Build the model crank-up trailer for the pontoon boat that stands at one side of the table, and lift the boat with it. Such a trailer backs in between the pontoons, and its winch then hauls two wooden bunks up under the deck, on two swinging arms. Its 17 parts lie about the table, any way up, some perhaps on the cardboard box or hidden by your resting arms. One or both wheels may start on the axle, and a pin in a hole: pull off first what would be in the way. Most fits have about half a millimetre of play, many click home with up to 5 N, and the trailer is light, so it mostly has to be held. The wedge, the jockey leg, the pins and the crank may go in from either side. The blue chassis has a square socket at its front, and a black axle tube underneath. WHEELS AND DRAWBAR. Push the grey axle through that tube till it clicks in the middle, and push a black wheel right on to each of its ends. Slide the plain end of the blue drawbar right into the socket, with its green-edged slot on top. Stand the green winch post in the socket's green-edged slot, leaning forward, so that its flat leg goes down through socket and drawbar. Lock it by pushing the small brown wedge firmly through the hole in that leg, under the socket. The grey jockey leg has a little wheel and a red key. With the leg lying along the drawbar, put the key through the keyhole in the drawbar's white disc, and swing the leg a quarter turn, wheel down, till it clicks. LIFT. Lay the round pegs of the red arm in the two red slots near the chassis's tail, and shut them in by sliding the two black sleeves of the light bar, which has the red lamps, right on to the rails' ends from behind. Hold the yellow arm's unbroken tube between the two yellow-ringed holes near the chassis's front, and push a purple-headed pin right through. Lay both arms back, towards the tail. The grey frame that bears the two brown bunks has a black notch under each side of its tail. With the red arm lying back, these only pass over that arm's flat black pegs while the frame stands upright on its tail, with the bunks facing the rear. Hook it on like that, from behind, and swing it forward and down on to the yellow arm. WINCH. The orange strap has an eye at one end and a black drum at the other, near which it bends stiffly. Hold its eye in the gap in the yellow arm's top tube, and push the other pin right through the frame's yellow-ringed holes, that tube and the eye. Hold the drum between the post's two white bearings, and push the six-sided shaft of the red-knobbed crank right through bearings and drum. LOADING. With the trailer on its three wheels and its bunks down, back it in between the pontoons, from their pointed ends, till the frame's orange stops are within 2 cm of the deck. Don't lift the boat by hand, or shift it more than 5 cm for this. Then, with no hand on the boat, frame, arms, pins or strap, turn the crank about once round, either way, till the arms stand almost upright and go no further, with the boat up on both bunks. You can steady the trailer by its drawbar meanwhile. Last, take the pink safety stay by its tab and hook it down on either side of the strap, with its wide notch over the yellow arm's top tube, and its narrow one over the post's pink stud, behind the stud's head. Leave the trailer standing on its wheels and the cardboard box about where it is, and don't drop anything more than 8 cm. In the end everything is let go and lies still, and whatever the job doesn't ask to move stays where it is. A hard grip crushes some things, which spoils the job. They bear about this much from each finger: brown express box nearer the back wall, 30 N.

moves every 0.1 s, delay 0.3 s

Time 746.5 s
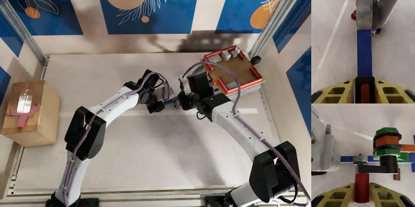C562 R528690360477578558593500537014 L507716364547586519538499408018

R494523495
R494523495497499499500
R494523495497499499500
R495522495497500499500
R496520495496500499500
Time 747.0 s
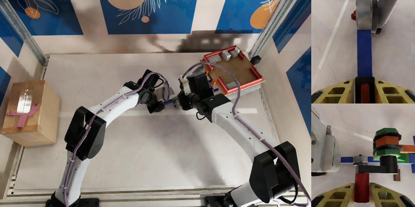C562 R528690360477577559593500537014 L507716364547586519538500408018

R498518495495499499500
R498516495495499499500
R499516495495499499500
R499515495495499499500
R499515495495499499500
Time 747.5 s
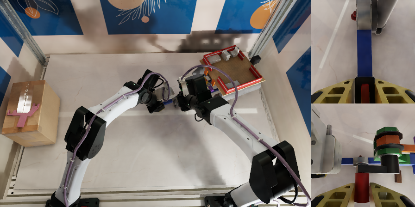C562 R527691361477576561593499536014 L507716364547586520538500408018

R499514495495499499500
R500513495495499499500
R500512496496499499500
R501510496496499499500
R501509496496499499500
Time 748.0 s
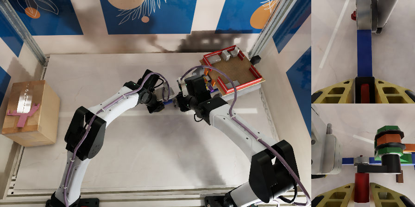C562 R527692361477576561593500536014 L506716364546586520538501408018

R501508496497499499500
R501506496497499499500
R501505496
R501505496
R501505496
